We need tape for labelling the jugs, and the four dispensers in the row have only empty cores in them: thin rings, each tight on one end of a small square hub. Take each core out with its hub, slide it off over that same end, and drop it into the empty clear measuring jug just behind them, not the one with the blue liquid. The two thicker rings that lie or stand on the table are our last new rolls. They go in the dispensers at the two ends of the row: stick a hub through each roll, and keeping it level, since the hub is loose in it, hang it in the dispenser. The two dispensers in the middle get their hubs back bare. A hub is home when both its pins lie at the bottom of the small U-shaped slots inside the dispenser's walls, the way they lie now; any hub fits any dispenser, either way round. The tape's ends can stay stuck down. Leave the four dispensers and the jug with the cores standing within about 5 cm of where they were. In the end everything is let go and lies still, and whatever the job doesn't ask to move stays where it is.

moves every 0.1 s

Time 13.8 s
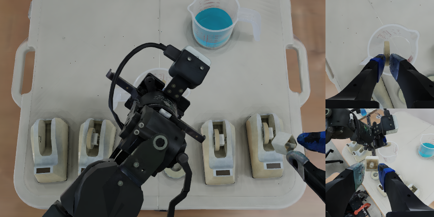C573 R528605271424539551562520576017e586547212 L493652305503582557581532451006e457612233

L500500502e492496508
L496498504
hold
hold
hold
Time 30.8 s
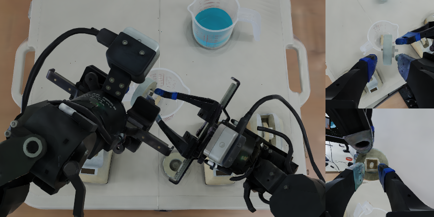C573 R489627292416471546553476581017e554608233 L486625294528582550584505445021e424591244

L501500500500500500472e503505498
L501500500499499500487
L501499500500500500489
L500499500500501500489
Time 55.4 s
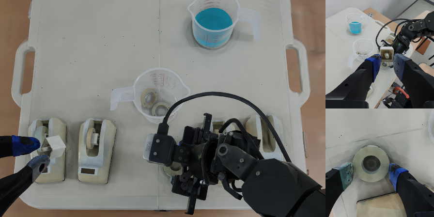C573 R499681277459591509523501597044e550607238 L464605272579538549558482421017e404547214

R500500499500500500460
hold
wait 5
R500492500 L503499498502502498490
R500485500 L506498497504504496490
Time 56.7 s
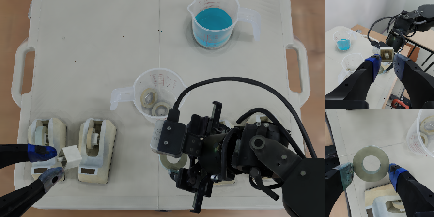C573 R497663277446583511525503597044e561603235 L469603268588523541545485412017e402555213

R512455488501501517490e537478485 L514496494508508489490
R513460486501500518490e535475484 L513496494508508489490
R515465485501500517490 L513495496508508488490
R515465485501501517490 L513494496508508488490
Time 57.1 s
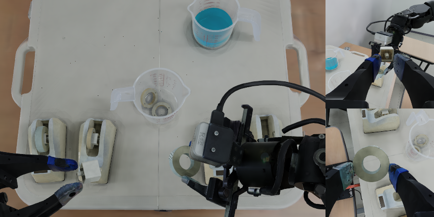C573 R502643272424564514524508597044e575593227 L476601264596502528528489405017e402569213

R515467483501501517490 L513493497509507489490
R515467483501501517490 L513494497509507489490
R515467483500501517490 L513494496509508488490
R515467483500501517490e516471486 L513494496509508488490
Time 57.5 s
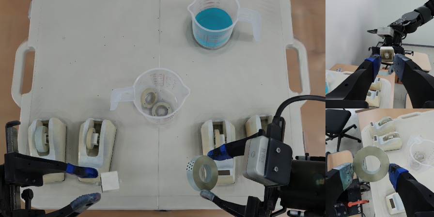C573 R507629265410541516524513596044e583584219 L481599261598484515515499401017e405581213

R514467483500501517490e513471488 L513494496508508489490e510521513
R515468483500501517490 L514494496508508489490e509518516
R514466484501501517490 L514495495508509490490
R514469482500500516490 L514495495508508489490
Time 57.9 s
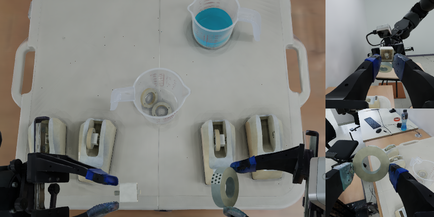C573 R512614260403515519522517596044e587574215 L486596258595469500503509400017e410589219

R514467482500500517490 L515494495509508489490
R514467483500501517490 L516495494508509489490e514514521
R511468485500501517490 L521493494508509489490e516512525
R508469486499501517490 L526495493508509490490
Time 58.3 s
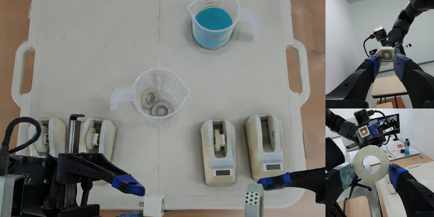C573 R517599254403488521518521596044e588567212 L493594255588456483492521403017e416595225

R497472492500501516490 L530493494505506492490
R487476497500500513490 L531494496502502496490
R485486499500500508490 L522495497e507501513
R488496500500500503490 L514495497e502496514
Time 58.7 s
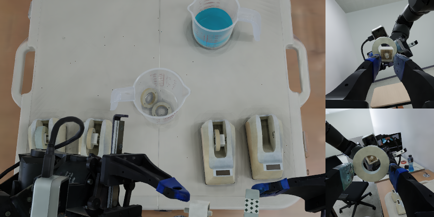C573 R513592252406475521515523596044e588568212 L503592254585452480491524403017e421599230

R494500500 L508498497
R498500500 L503498499
hold
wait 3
R496500500
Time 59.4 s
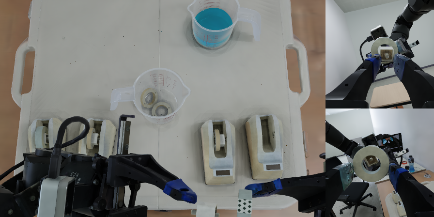C573 R512592252406474521515524596044e588569212 L504592254585452479490524404017e421599232

R494500500
R494499499
R494500500
R493500500
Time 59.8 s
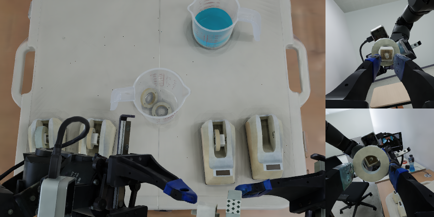C573 R510593252406475521515524596044e588570212 L504592253585452479490524404017e421599232

R494499499
R495499500
R495499500
R494500500
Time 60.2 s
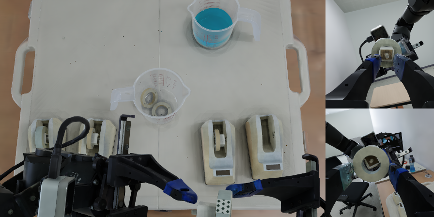C573 R508593252406474521515524596044e587572213 L504592253585452479490524404017e421599232

R494500501
R494500501
R495500500
R495500500
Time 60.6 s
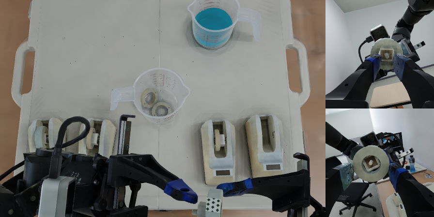C573 R506593252406474521515524596044e587574213 L504592253585452479490524404017e421599232

R494500500
R495500500
R497499500
R498500500
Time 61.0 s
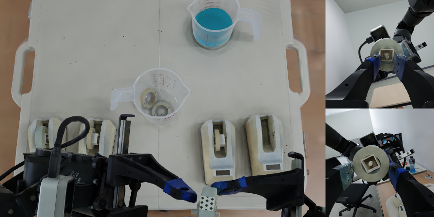C573 R505593253406474522515524596044e587575213 L504592254585452480490524403017e421599232

R500500500
hold
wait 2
R500500500500500500514
R500500500500500500513
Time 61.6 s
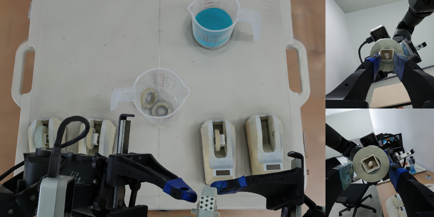C573 R504593253406474522515524596045e587575213 L504592254585451480491524403017e421599232

R500500500500500500510
hold
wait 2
R506499499
R513498498
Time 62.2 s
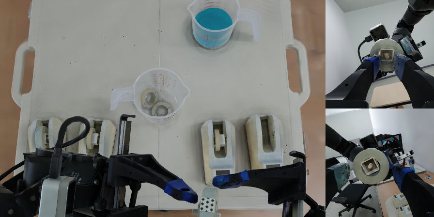C573 R506592253406473522515523596055e587574213 L504592254585452479490525404017e421599232

R516499505497503494500 L500503503500499500490
R515502513495506488500 L500505505500497501490
R508502516495507485500 L500510512500494501490e500499503
R503502518495508485500 L499516518500491502490e502500503
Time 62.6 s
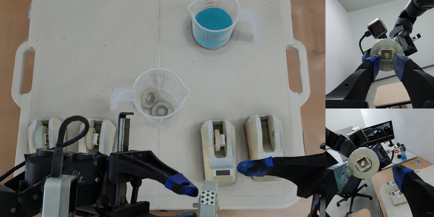C573 R510593258405490531527528592055e588565212 L504594256587453483495525403017e422599232

R501502519495508485500 L499519520499490503490
R501502519494507484500 L498518520499490502490
R500502519495507484500 L498518520499490502490
R500502518496508484500 L499518520499490502490
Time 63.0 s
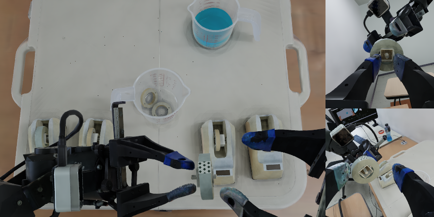C573 R511595266410516541544528585055e588560211 L504601264589456495507525403017e424600233

R499503517495508485500 L499518521499489502490
R499504517495508485500 L498518521499489502490
R498505517496507485500 L498519521498489502490
R496505515496507486500 L498519521498489502490
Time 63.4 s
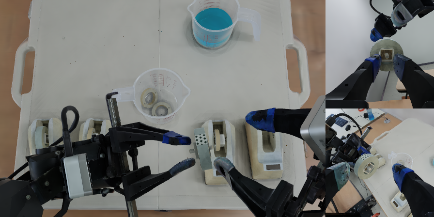C573 R511599272421538548559524577055e588562211 L504607271590457506519525405017e427602233

R495506515495508486500 L498519520499489502490
R494507514495507486500 L497519521499489502490
R493506514496507487500 L497519521499490502490
R493508514496507487500 L497519520499490502490
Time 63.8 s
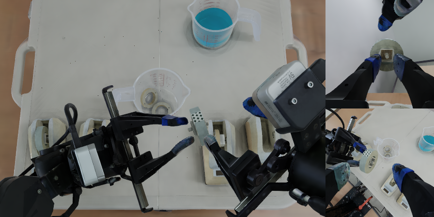C573 R510604278441562552574514566055e585577222 L504614280589460521532525409017e432605234

R492510513495507487500e478533536 L498519520499489502490
R492511513494507487500e475527539 L498518521499489502490
R491513514494508487500 L497518520499490502490
R492515515494508486500 L496517519499490502490
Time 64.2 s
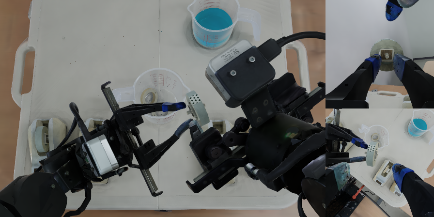C573 R508610283462577551582503557055e576587236 L504622287587463533544525414017e437608235

R491518516495505489478 L497514516499491502490
R491520517497504492478 L498511513500493501490
R495516511498503496482 L498507510500495501490
R496510505499501499492 L497505507500497501490
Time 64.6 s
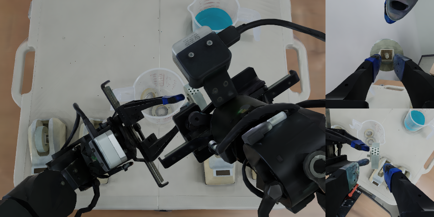C573 R505616288472582550585497553029e569588244 L504625291584464540550525417017e441609236

R499505503 L497502505
R500503502 L498501503
L499500502
L498500501
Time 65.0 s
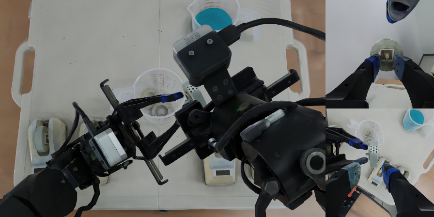C573 R505617288473582550585496553027e568588244 L504626292584464541551525418017e442609236

hold
L498500501
hold
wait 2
R500505502
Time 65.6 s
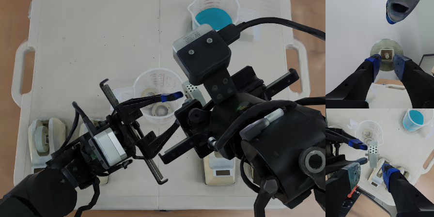C573 R505617289473582550585496552027e568589244 L504626292584464541551525418017e442609236

R500510503500499499500
R500512502
R498510502
R498507502
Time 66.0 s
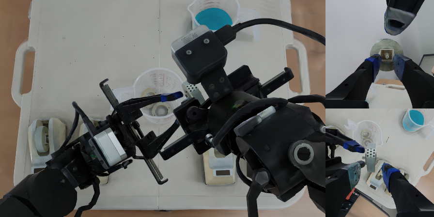C573 R505621291473582550585496552027e568590244 L504626292584464541551525418017e442609236

R498506502
R499504501
R500502500
R500501500499500500473
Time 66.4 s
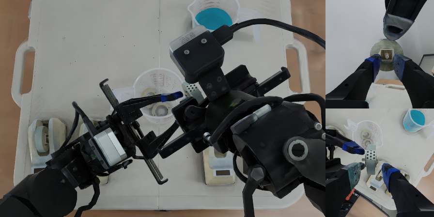C573 R505622291473582550585496552020e567590244 L504626292584464541551525418017e442609236

R500501500499500500473
R500500499500500500487
R500500499500500500489
R500500499499500500489
R501500499499500500489
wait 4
R500499501499500503490 L500500500498500503490
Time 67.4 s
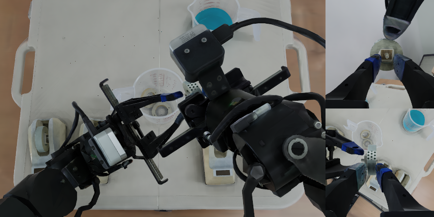C573 R505622291473582550585496553011e567590244 L504626293584465541551525418017e441608236

R500498500497501505490 L501500500496500506490
R500499499496501506490 L500499500495500507490
R499500499496500506490 L500499499495500506490
R499500499497500503490 L500500499497500504514
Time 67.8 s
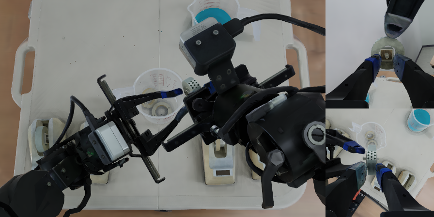C573 R505621292468582547585504552011e568591243 L504625293586473543550526417017e436607234

L500501499499500501511
L500501499499500500508
L500502499
L500502499
L500502499
L494501495
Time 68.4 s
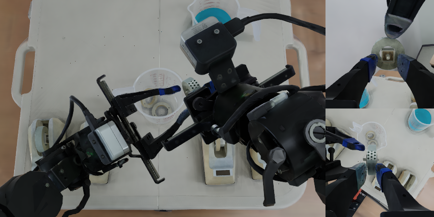C573 R505621291467582546585505552011e568591242 L503625293586474544549525417026e434607233

L488500492
R508507497500504498490 L480502490497498502500
R516513495499508497490 L476502488495496503500
R526522490497513495490 L478506492490493504500
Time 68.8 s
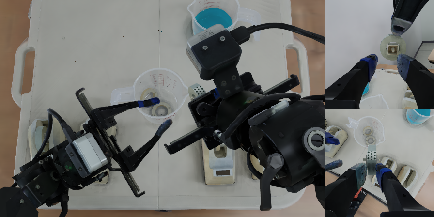C573 R508624290473584547589504545011e569591240 L495627289585481549552521417026e427605228

R534527488496516494490 L484509497486491505500
R535530486495517495490e508510477 L488508499486490506500
R535530486495517495490e505512475 L487507499486490506500
R534530485494517497490 L487507499486490506500
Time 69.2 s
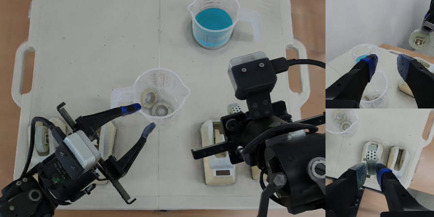C573 R521636286489588547597500523011e572595232 L489632290578501563563509423026e420602222

R535531485493518498490 L487508499486490506500
R535533493495515498490 L487508499486490506500
R532535498496512499490e496514477 L487509499486490506500
R525534504498507499490e491517482 L487508499486490506500
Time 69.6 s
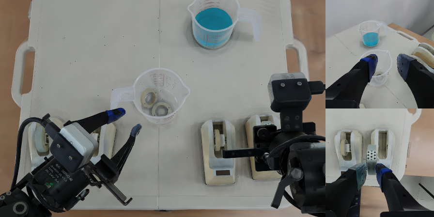C573 R534648284500591542600499504011e573598225 L483636290566523572574500432026e416598218

R516532508499503500490 L487508499486490506500
R510523507 L487508500486490506500e497498493
R508514505 L487508500486490506500e499499495
R503506503e493508496 L487508501486489505500
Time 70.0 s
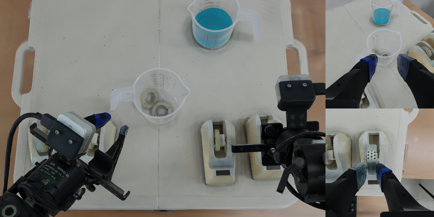C573 R538656287501591542600498502011e570601223 L477641290552545573583494445026e415597216

R501502501e493508495 L487508501486490506500
L487508501486490506500
R501501499 L487505503487490506500
L487505503487490506500
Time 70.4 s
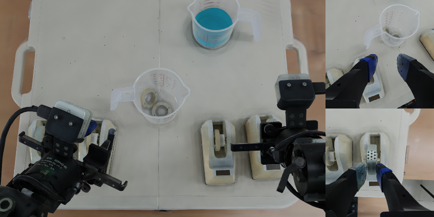C573 R538656287500591542600499502011e569603222 L472646289537564568590492458026e415597218

L488505504487490506500
L489506503487489505500
Re494506496 L490507503487489505500
Re493507495 L489510503487490506500
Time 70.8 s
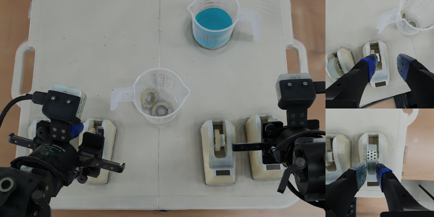C573 R538656287501590543600498502011e568603221 L465650289519581556597494476026e417598222

R498501499 L488512503487490506500e513510512
L489520502487490506500e516513509
L490526503488490505500
L494522502493494503495
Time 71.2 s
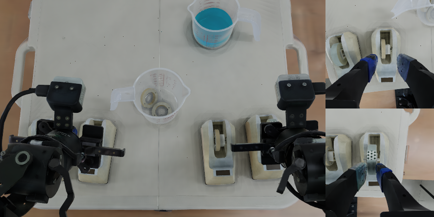C573 R538656287500591542600499502011e567604220 L461659289506591542599498489026e422602226

L497515503498498501495
Re494505496 L500509501
Re495505497 L501503501e505505497
Le504505497
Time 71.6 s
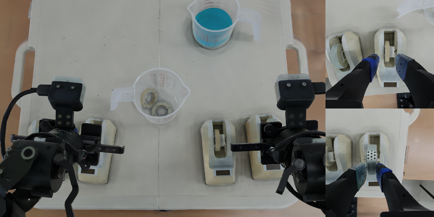C573 R538656287500590543600499502011e566605220 L460661290505591541599499490022e424603227

hold
hold
hold
hold
hold
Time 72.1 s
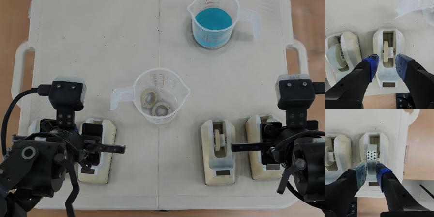C573 R538656287500591542600499502011e566605219 L460661290505591541600499490022e425604226

hold
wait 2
R500504499
R501508499
R501509499
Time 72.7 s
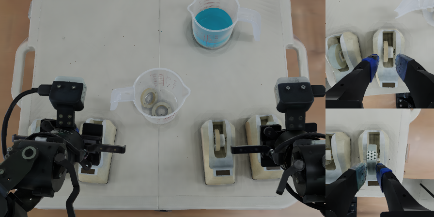C573 R538658286500591541600499502011e565606219 L461661290505591541599499490022e425604226

R500506500
R499506501
R500507503
R500507503
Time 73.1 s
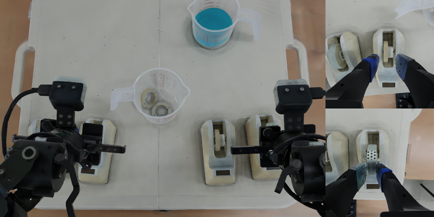C573 R538661287500591541600499502011e564606219 L461661290505591541599499490022e425604226

R500504503e493505499
R499501502e495504499
hold
hold
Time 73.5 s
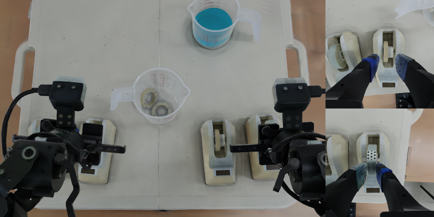C573 R538661288500590543600499502011e563607219 L461661290505591541599499490022e425604226

hold
R501503501
R502505502
R501506503
R500506503
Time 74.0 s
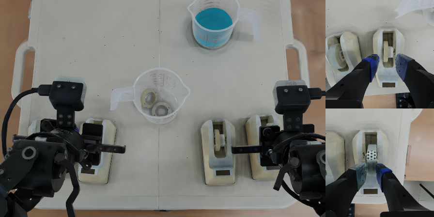C573 R539664287501591541600498502011e562608219 L461661290505591541599499490022e425604226

R499506502
R499506502
R499505501
R499506499
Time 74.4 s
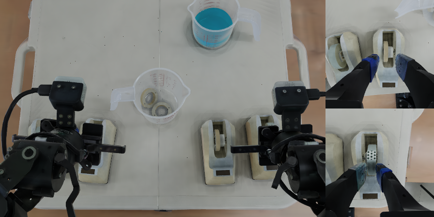C573 R539666288501591542600498502011e562608219 L461661290505591541599499490022e425604226

R499504500
R499503501
R499501501
hold
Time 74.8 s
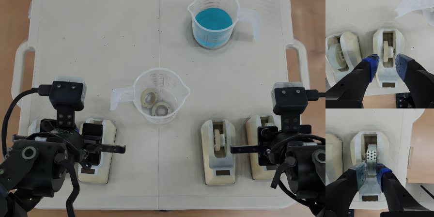C573 R539667288501591542600498502011e561609219 L461661290505591541599499490022e425604226

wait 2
R499500501500499500514 L499508499
R499500500500499500512 L499515497
R500494500500500500508 L499517496500501500500
R500486501 L500514498
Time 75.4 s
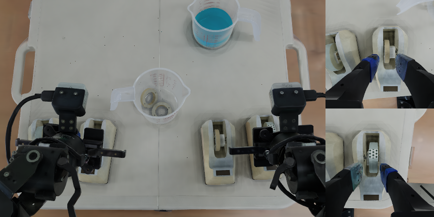C573 R538666288500591541600498503022e561608219 L460666289505591541599499489022e426605225

R499475502 L499510499
R501468502 L500508499e508506495
R501477504 L500506500e507506495
R501490504 L501503499
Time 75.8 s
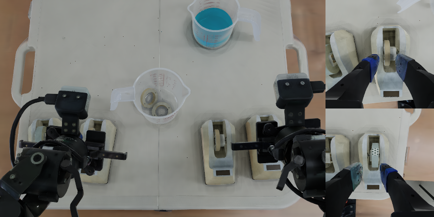C573 R538658288500591542600498503022e564607219 L460669289506591542599499489022e428607224

R501497501 L499501500500499500478
R501498500 L500500500500500500478
R501498500 L500500500500500500491
L500500500500500500494
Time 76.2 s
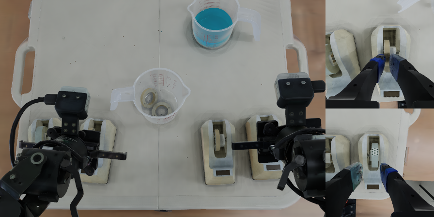C573 R538658288500591542600498503022e564607219 L460669289506591541599499489006e428607224

L500500500500500500494
L500500501500500500494
L500500500
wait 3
R499486500 L499495501
R499473500501499501500 L498491501
R493469502508494505500 L497480501
